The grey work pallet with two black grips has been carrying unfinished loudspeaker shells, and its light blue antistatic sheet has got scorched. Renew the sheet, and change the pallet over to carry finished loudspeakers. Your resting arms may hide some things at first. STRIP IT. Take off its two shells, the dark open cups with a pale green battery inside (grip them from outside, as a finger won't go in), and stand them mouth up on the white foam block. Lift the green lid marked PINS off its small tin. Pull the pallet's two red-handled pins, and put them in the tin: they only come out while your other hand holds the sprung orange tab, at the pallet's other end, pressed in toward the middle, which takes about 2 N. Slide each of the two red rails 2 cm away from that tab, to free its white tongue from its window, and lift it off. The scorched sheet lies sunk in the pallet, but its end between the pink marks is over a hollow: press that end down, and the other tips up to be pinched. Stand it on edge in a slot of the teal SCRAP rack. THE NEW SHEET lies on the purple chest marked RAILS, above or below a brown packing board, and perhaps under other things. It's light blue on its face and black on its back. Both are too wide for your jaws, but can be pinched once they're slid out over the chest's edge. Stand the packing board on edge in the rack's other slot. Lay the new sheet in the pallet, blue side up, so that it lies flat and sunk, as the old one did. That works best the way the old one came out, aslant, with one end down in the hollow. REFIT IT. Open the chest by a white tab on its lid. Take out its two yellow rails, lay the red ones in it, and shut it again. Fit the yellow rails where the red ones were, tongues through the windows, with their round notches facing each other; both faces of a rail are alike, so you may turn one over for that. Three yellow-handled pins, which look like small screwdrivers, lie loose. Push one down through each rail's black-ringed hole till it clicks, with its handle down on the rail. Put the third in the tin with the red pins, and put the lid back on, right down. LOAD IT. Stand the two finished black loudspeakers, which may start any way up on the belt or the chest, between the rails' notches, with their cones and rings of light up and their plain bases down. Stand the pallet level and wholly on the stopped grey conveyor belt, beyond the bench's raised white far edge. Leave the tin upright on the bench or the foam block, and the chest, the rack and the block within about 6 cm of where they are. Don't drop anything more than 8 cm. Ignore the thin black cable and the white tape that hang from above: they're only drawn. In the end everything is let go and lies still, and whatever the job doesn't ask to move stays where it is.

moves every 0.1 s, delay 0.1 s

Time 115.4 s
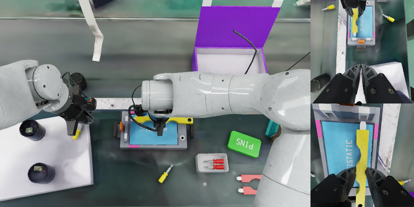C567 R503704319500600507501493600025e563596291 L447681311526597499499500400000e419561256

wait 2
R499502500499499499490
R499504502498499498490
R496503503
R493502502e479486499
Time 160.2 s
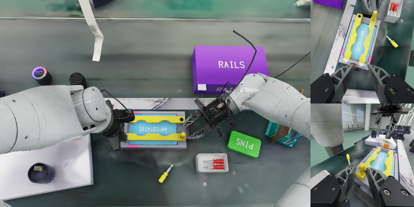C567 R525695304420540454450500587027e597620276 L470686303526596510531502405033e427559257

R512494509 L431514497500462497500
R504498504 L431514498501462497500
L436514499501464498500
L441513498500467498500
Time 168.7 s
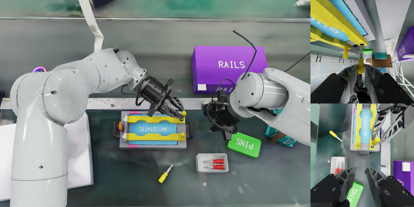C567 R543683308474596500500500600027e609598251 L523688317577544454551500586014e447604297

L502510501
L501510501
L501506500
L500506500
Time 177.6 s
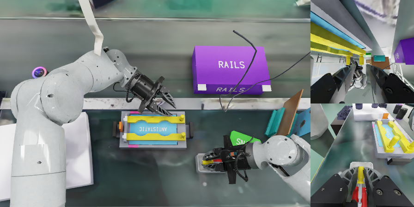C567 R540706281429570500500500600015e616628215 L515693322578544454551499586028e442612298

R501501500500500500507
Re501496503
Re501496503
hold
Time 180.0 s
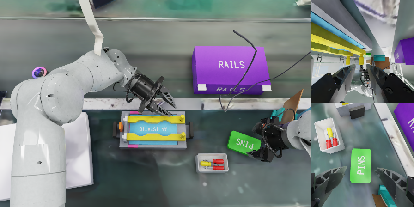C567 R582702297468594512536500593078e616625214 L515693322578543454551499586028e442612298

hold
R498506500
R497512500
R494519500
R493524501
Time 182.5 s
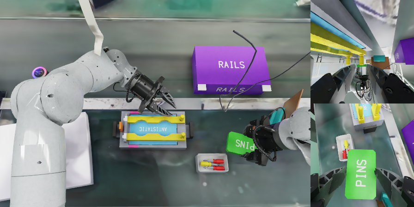C567 R568691292467594507523501597069e617625215 L515693322578543454551499586028e442612298

R447512475501485500490e502491512
R455530479501486500490e503491519
R470533480498490500490
R481525486498492500490
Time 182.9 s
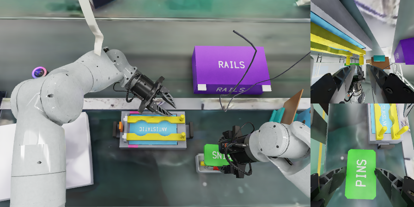C567 R550696283466594503505499600069e617623219 L515693322578543454551499586028e442612298

R492517494499496500490
R496512497
R499506500
R499502500
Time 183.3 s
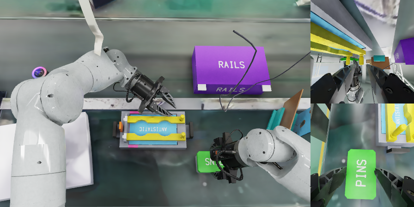C567 R547702281466594500501501600069e617623223 L515693322578543454551499586028e442612298

hold
hold
R499502501
R500503501
R500503500
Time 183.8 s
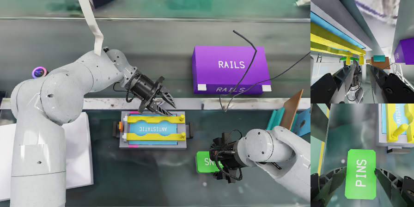C567 R546703281466594500500500600069e617623223 L515693322578543454551499586028e442612298

R500504500
R500505500
R500503500
R500503500
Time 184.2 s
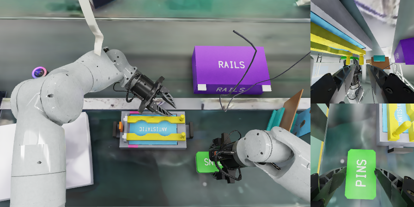C567 R546704281466594500500500600069e617623224 L515693322578543454551499586028e442612298

R500504500
R500503500
R500503500
R500504500
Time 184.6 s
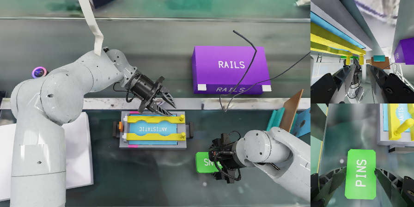C567 R546705281466594500500500600069e617623224 L515693322578543454551499586028e442612298

R500503500
R500503500
R500504500
R500503500
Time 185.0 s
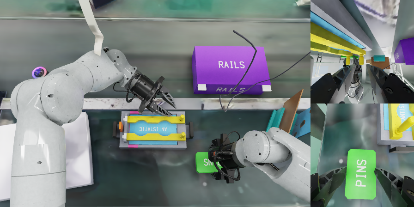C567 R546707281466594500500500600069e617623225 L515693322578543454551499586028e442611298

R500500500
hold
R500499500
hold
R500500500500500500514 L492498503499496502540
R500500500500500500511 L485496506498492503540
R504490500500500500509 L465490513496484507537
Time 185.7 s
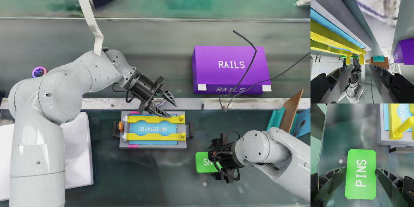C567 R546707281466594500500500600073e617623225 L513692323579544457548501588051e440609297

R507481500 L451486517493477510518
R509476502 L439483521492471512508
R509475502 L435483521491469513500
R505485503 L432486522491469514500
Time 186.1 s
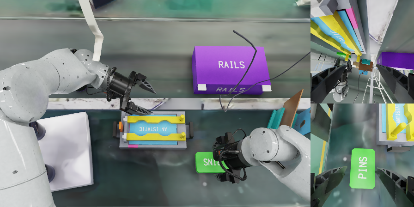C567 R549700280466594499500501600078e617623221 L494687330583552480514515598078e429595292

R501494503 L432490523492469513500
R500499501 L431494523492468513500
L430498522492468513500e494474479
L430499522492469513500e500479483
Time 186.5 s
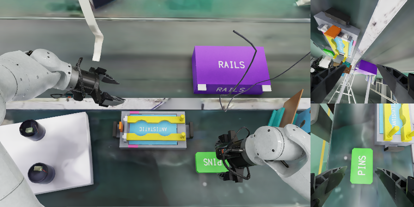C567 R550697281466594500500500600078e617623219 L466684339574567509466526590078e421581282

L429501522491469514500
L430500522491469514500
L431500522492469514500
L431501523493469514500
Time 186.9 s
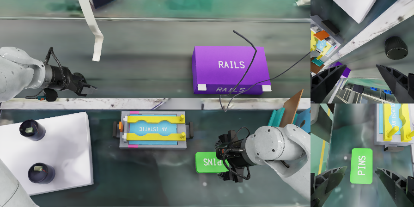C567 R550697281466594500500500600078e617623219 L438685347551581527425527560078e421575277

L431503523492469514500
L431506522491470514500
L431509522492470514500
L436511521493472513500
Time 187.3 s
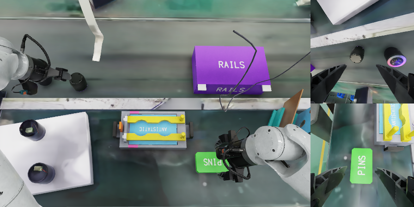C567 R550697281466594500500500600078e617623219 L410686356520592533403515517078e423577279

L441512519493474512500
L458509513495482508500
L473506509497489505500
L487502505498495503500
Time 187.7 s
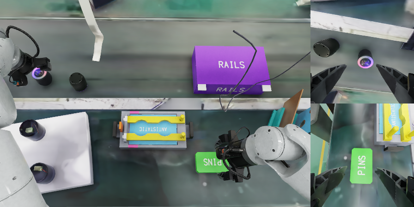C567 R550697281466594500500500600078e617623219 L390690361498596527401502484078e424584285

L494501501
L498500500
hold
hold
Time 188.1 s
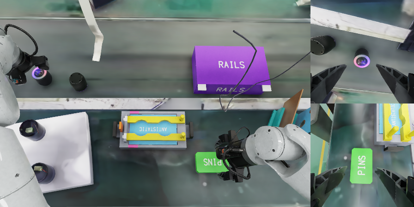C567 R550697281466594500500500600078e617623219 L388691362495597525402500482078e424587287

hold
L498510501
L498519503
L499530505
L500534507
L500531506
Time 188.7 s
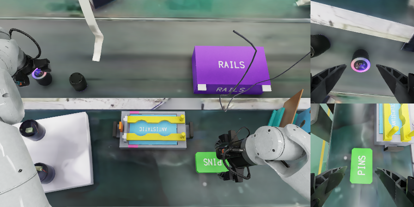C567 R550697281466594500500500600078e617623219 L387699364494597525402499482078e423592289

L500525506
L500513504501500499468
L501505501501500499468
L501500501500500499480
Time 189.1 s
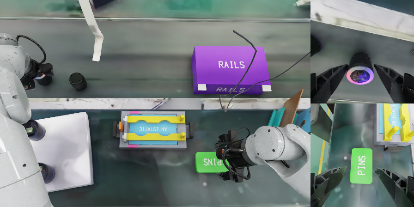C567 R550697281466594500500500600078e617623219 L386707365495597525402499482062e422599291

L501500500500500499489
L501500501500500500489
L501500500500500500489
hold
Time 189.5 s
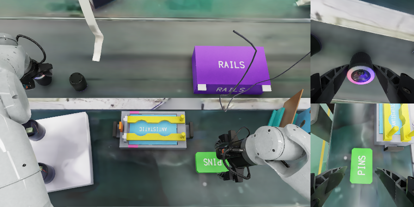C567 R550697281466594500500500600078e617623219 L386707366495597525402500482057e422599291

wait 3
L500492500
L500484500
L501465501504499498490
L501452500508498496490
L509441496515495492490
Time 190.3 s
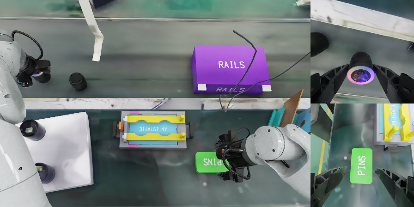C567 R550697281466594500500500600078e617623219 L388698365497596528402503481057e422592288

L517439489520493488490
L536460476518490487490
L551482467515487487490
L562497460509487488490
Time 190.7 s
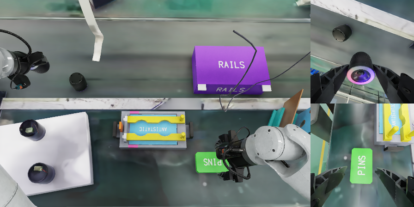C567 R550697281466594500500500600078e617623219 L398679361505585553407523473057e422572273

L563499461507487489490
L563500462502486492490
L563501461497484493490
L564499463497485493490
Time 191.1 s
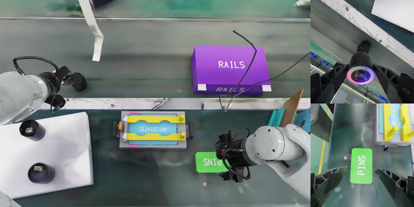C567 R550697281466594500500500600078e617623219 L422678347503579561419538455057e427561262

L565500463497485493490
L564500463496485494490
L565500464495486494490
L565499464490486497490
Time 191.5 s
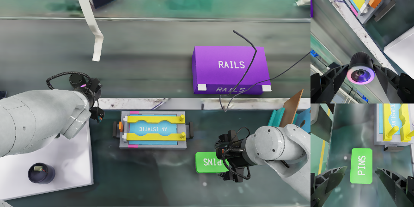C567 R550697281466594500500500600078e617623219 L447678333496582556438542434057e434557257

L565500464485486501490
L567498468484487502490
L567499468483486501490
L553515476483486503490
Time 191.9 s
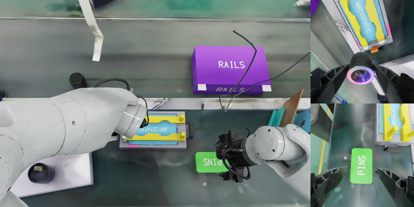C567 R550697281466594500500500600078e617623219 L471679317484593534457524413057e446558260

L539533483482487504490
L519533491486490504490
L509525498491494503490
L501512501496497502490
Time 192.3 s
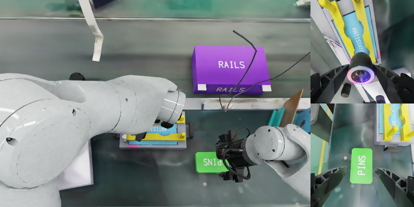C567 R550697281466594500500500600078e617623219 L485689311476597510471502404057e459566271

L500504501
L499500502
L499500502
hold
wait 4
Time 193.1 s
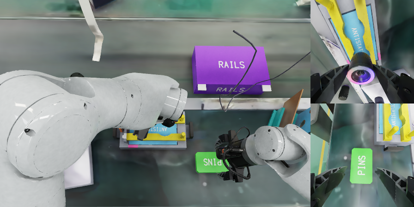C567 R550697281466594500500500600078e617623219 L485691311475597507472500404057e461569273

L500504500
L500507499500499501490
L500510499
L500511500
L500511500e495509511
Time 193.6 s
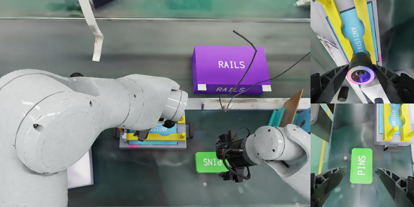C567 R550697281466594500500500600078e617623219 L485694311474596507473500404057e462570275

L500510499e494510512
L501509499
L500507499
L500503500500500500514
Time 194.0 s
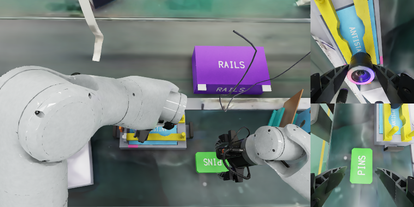C567 R550697281466594500500500600078e617623219 L485697311474596507473500404057e460573278

L500501500500500500514
L500500501500500500510
hold
hold
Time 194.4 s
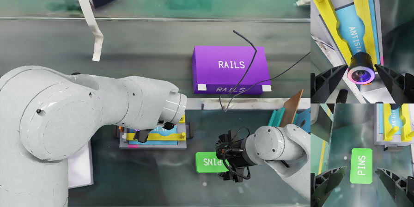C567 R550697281466594500500500600078e617623219 L485698311474596507473499404070e460573278

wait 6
L503492499
L505483498
L504468504501501500510
L500459508501501501510
L479464526503500503506
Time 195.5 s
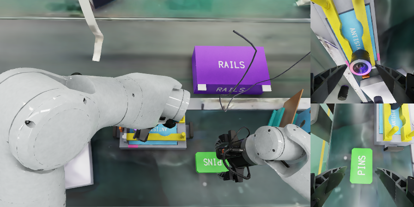C567 R550697281466594500500500600078e617623219 L485690311472596506473498404075e460570275

L459473541503500504500
L445484548503499505500
L444491549503499506500
L444497547502499506500
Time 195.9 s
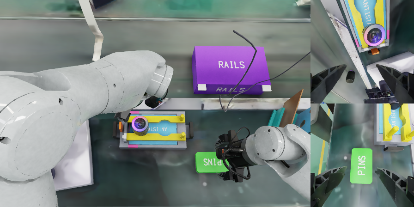C567 R550697281466594500500500600078e617623219 L469680326466594510471500404078e455567273

L444499547502499506500
L443507547502498506500
L445515546503498506500
L450526540502499505500
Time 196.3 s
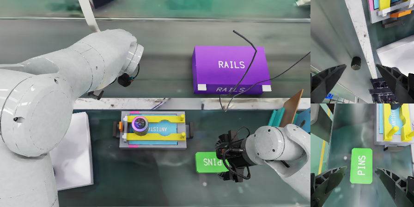C567 R550697281466594500500500600078e617623219 L446681345458590513471500404078e452572279

L456532535502500505500
L469526524501500503500
L481518515500499502500
L491508508
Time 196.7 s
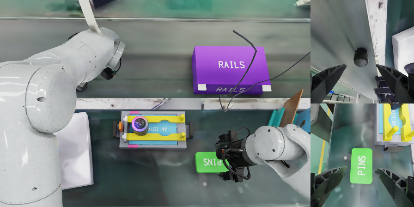C567 R550697281466594500500500600078e617623219 L430691357453587514471500404078e449583288

L497503502
hold
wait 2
L495508500
L491517501
